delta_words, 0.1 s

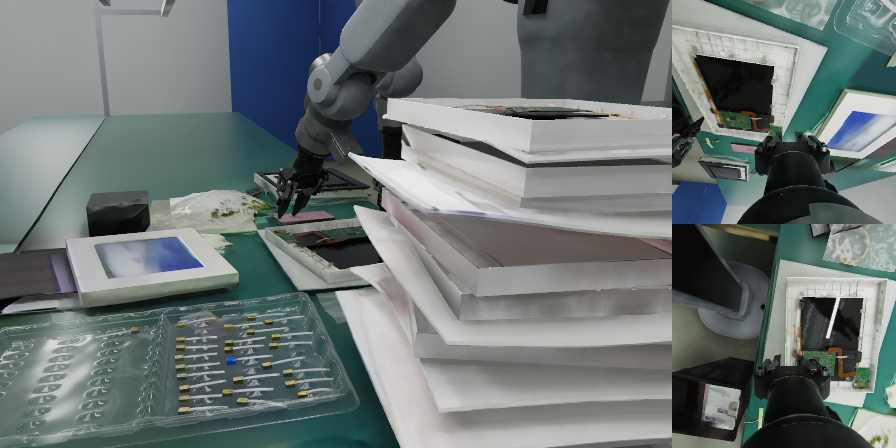R 117 334 1260, -3 100 -1, -88 -3 -48, 34. L -91 294 1119, -33 82 47, -81 0 -58, 30. Camera 396, 0 27 96, 100 0 0

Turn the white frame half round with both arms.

R right 0 tipaway 0 close 1 L right 10 down 27 near 1 tipnear 5 cw 7 tipright 1 close 1
